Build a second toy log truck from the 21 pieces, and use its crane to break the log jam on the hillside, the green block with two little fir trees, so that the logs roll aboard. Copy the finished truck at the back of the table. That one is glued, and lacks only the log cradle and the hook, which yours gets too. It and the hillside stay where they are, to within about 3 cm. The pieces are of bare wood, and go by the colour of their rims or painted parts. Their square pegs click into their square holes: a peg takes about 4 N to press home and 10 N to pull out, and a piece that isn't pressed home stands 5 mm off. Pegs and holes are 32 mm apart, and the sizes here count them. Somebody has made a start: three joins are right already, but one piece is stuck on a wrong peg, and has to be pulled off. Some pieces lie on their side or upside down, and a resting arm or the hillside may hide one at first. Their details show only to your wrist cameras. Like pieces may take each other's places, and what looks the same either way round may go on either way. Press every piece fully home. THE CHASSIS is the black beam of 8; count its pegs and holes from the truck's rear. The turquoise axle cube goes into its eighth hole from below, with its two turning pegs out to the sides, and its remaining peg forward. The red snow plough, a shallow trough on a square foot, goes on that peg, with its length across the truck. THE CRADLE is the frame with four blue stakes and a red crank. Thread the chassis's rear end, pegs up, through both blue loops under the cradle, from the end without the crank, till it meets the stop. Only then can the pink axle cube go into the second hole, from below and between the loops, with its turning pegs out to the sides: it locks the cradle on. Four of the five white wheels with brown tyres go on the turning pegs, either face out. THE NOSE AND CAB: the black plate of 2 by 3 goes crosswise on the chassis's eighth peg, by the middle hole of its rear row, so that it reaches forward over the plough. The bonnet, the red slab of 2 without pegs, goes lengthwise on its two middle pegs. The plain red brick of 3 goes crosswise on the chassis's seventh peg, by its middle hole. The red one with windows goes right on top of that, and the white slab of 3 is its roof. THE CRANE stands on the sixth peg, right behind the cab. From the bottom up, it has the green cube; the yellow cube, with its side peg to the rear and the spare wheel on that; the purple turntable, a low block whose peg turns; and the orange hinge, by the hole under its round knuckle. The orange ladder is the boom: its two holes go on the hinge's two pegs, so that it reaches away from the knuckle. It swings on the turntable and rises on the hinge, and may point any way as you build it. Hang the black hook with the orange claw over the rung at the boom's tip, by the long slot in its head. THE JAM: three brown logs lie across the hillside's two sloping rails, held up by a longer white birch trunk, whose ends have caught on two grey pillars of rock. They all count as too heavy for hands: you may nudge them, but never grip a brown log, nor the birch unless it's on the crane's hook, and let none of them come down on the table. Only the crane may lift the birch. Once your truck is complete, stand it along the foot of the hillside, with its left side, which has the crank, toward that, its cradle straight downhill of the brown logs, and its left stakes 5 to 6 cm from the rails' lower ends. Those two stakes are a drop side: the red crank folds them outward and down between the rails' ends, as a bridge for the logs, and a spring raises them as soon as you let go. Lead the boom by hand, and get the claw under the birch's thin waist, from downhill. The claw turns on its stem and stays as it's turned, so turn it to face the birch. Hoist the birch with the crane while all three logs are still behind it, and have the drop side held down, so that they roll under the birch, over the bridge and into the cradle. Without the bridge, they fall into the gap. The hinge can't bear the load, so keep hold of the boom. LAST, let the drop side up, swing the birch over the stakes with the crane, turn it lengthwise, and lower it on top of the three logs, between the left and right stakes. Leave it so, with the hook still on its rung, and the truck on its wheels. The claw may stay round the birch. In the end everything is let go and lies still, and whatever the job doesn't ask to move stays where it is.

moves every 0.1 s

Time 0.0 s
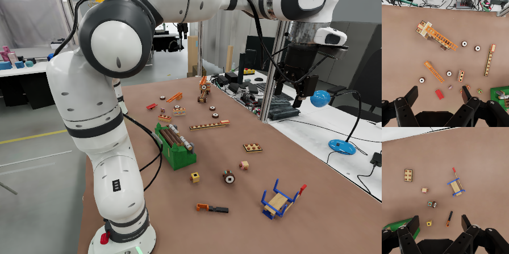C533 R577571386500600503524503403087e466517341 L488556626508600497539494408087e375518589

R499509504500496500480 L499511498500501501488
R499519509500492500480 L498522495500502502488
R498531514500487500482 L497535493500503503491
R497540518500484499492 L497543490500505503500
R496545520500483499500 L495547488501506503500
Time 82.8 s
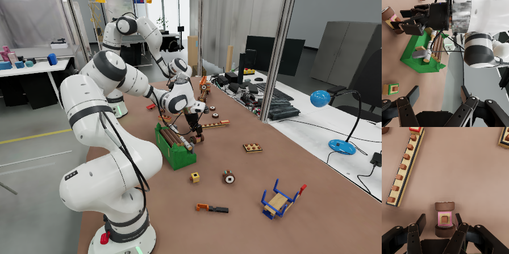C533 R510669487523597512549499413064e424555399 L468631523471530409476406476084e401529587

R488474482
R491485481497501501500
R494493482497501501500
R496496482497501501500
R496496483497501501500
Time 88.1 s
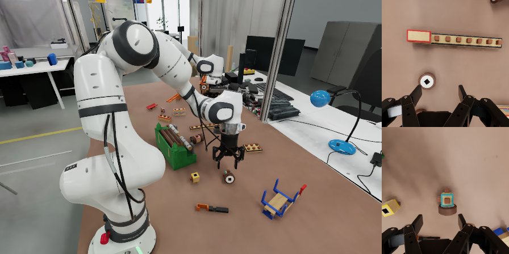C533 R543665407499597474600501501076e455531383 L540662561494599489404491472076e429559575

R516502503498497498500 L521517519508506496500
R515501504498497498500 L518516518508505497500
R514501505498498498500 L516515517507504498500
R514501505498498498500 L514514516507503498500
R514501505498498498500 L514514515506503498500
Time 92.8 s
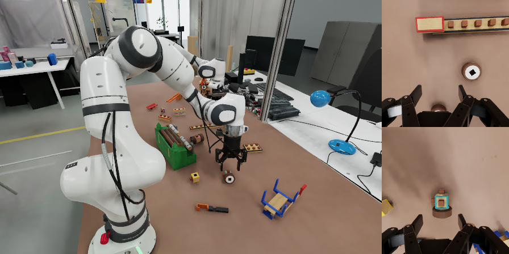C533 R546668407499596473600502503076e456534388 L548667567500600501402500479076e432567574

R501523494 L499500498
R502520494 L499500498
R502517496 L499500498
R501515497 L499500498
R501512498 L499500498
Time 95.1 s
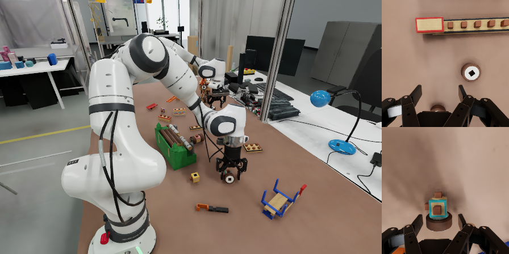C533 R547679404498596473600503502076e460540393 L548667567500600500402500479076e432567574

R498500500
hold
hold
R498499500501500500460 L491500496500498500500
R498499501501500500460 L483500492500497500500
R498497501501500500460 L470500486500495500500
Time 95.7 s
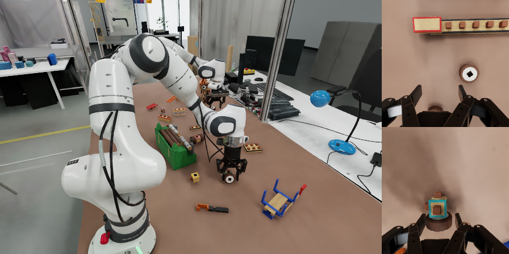C533 R547679403498596473600502502059e460540393 L545669566499600500403499477076e431565574

R498494501501500501460 L461499482500494499500
R498493501501500501460 L461497483500494498500
R498486501501500501460 L461495485500494498500
R498479501501500501460 L463495488500494498500
R497470501500500501460 L470495493500495498500
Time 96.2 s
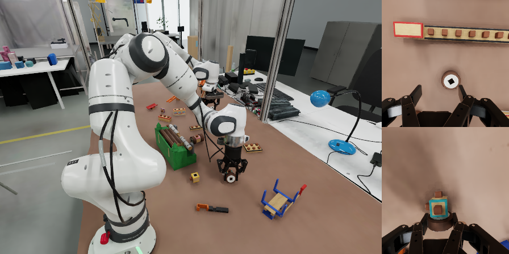C533 R548678403499597474600502502052e460539392 L534669559498600499404498471076e426555572

R495466501 L477495496501496498500
R492466501 L484496498501497498500
R491474501 L490496500501498498500
R491477499 L495496501
R491480497 L498497502500499497500
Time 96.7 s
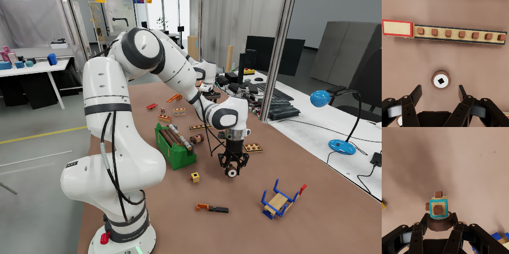C533 R549670404499597475600502503052e458535389 L529669558497600500405497469076e423551571

R492481497 L500497502500499497500
R491481497 L500497502500499497500
R491482497 L501497502500499497500
R491482497 L501496502500499497500
R491483497 L501496502500499497500
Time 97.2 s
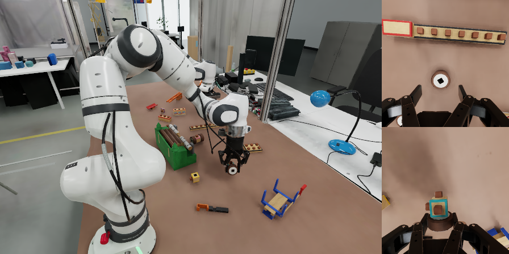C533 R549666405499597475600502504052e457534387 L529669558497600500405497468076e423551571

R491486496 L501496502
R491488496 L501497502
R492491496 L501497502
R492492496 L501497502
R492493495 L501497502
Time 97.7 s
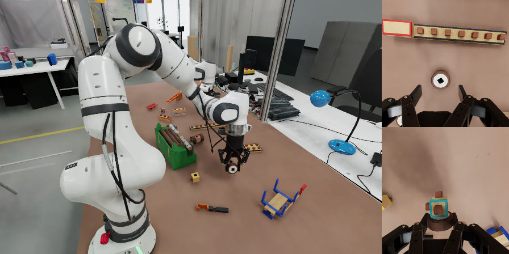C533 R548665405499597475600502504052e456533386 L529669558498600500405498468076e423550571

R492493495 L501497502
R492493495 L501497502
R492493495 L500497502
R492493496 L500498501
R493493497
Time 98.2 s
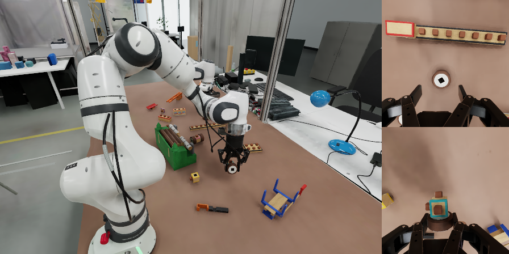C533 R548664404499596474600502503052e456532385 L529668558500600499405499468076e422549571

R495495499
R496497499
R497498499
R497498498
R498498498
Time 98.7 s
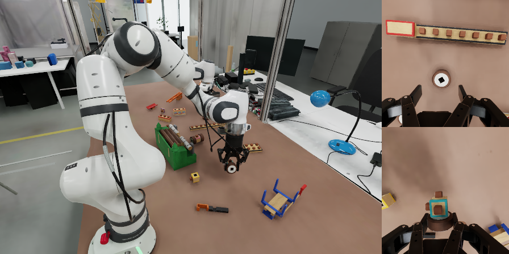C533 R547663404498597474600503502052e456532384 L529668558500600500405500468076e422549571

R498498499
R498498499
R498498499
R498498499
R498498499
R498498499
R498498499
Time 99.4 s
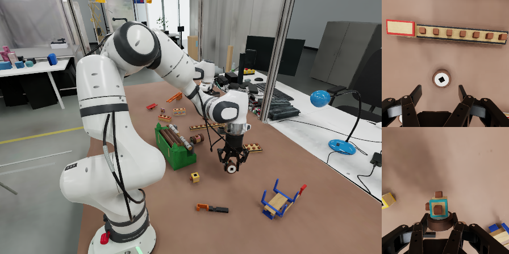C533 R547663404498596474600503502052e456531384 L529668558500600500405500468076e422549571

R498498500
hold
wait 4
L500509500
L500518500
L501526500
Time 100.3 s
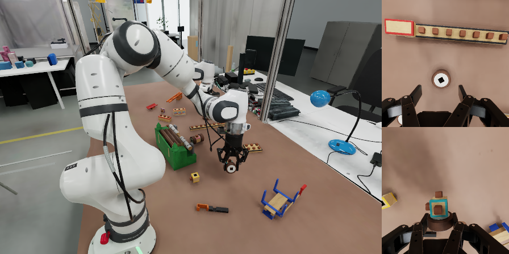C533 R546663404497596474600503502052e456531384 L529670558500600500405500468076e422549571

L501529500
L502526499
L503522499
L504518499
L504515499
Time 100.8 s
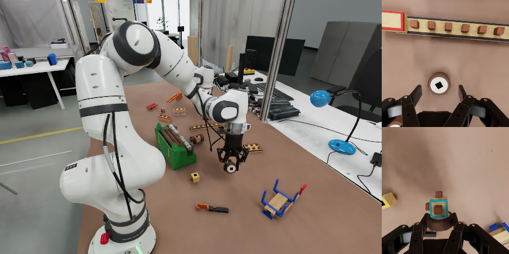C533 R546663404497596474600503502052e456531384 L528678559500600500405500468076e424553570

L504512498
L504511498
L505512498
L505511498
L505510498
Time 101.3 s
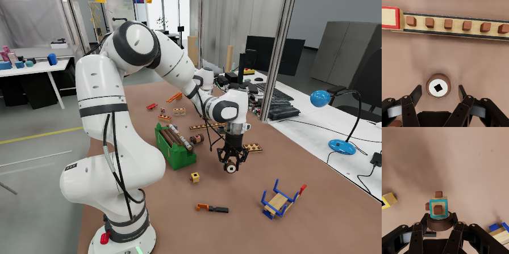C533 R546663404497596474600503502052e456531384 L528680559500600501405500468076e425554570

L505510498
L505507498
L505506498
L505505498
L505504498
L505504498
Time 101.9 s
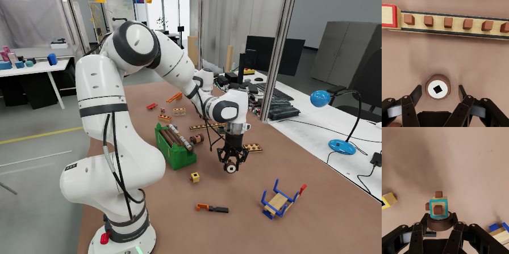C533 R546663404497596474600503502052e456531384 L528682559500600501405500468076e425555570

L505503498
L505503498
L504502498
L502501499
L501500499
